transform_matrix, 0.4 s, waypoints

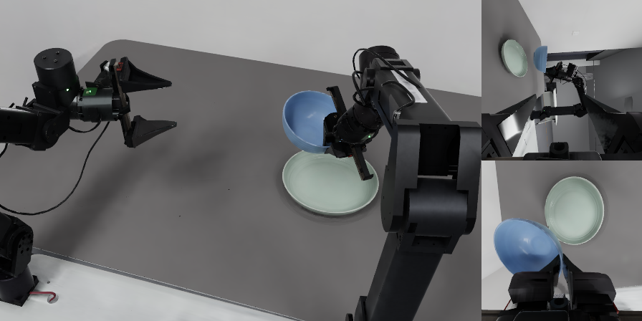R 341 -166 161, 32 40 -86, -71 -50 -50, 4. L 264 108 257, 28 -96 1, -6 -1 100, 84. Camera -414 -226 803, 71 21 -67, 29 -96 0
right matrix: 0.628 -0.710 0.318 0.341 -0.767 -0.499 0.403 -0.166 -0.128 -0.497 -0.858 0.161; gripper: 0.004
left matrix: 0.957 -0.065 0.282 0.264 0.282 -0.009 -0.959 0.108 0.065 0.998 0.009 0.257; gripper: 0.084

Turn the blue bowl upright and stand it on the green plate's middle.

right matrix: 0.484 -0.845 0.225 0.356 -0.875 -0.462 0.146 -0.195 -0.020 -0.268 -0.963 0.114; gripper: 0.000
left matrix: 0.958 -0.063 0.278 0.264 0.278 -0.010 -0.960 0.108 0.063 0.998 0.008 0.256
